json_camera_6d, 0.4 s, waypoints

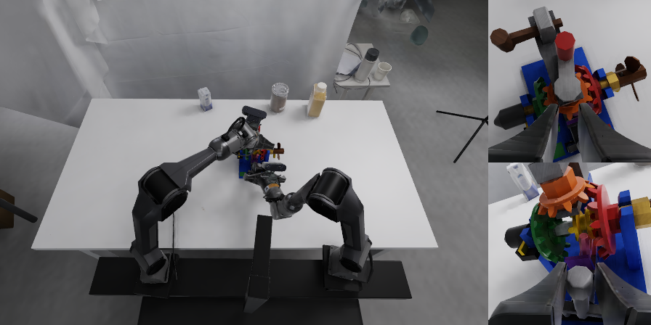R 56 12 1000, -28 -59 75, 92 7 40, 23. L 35 -77 933, 17 0 98, 93 33 -16, 14. Camera 927, 2 -52 -85
{"right": {"position": [0.056, 0.012, 1.000], "rotation": [0.288, -0.802, -0.523, 0.915, 0.070, 0.397], "gripper": 0.023}, "left": {"position": [0.035, -0.077, 0.933], "rotation": [0.325, -0.944, -0.062, 0.930, 0.331, -0.162], "gripper": 0.014}}

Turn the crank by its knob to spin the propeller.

{"right": {"position": [0.054, 0.010, 0.998], "rotation": [0.288, -0.800, -0.527, 0.914, 0.066, 0.400], "gripper": 0.023}, "left": {"position": [0.016, -0.096, 0.936], "rotation": [0.319, -0.942, -0.098, 0.924, 0.333, -0.187], "gripper": 0.013}}
